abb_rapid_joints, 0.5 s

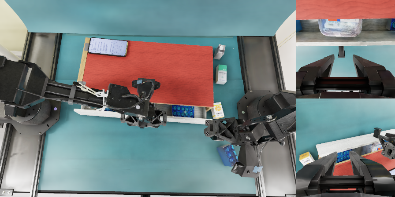R joints 29 -27 42 -15 54 -51, -96 -201 184, 2 42 -91, 6 91 42, 21. L joints -7 22 -2 0 69 -93, -49 20 99, 0 -1 -100, -6 -100 1, 38. Camera -163 5 806, 28 0 -96, 2 -100 1
T_ROB_R: MoveAbsJ [28.5,-26.8,41.9,-15.3,54.4,-50.8], vmax, fine, tool0;
T_ROB_R: g_MoveTo 21.5;
T_ROB_L: MoveAbsJ [-6.8,22.4,-2.1,-0.2,68.9,-92.7], vmax, fine, tool0;
T_ROB_L: g_MoveTo 38.3;

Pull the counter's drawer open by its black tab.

T_ROB_R: g_MoveTo 21.1;
T_ROB_L: MoveAbsJ [-7.4,25.8,3.6,-0.1,60.2,-93.3], vmax, fine, tool0;
T_ROB_L: g_MoveTo 32.4;
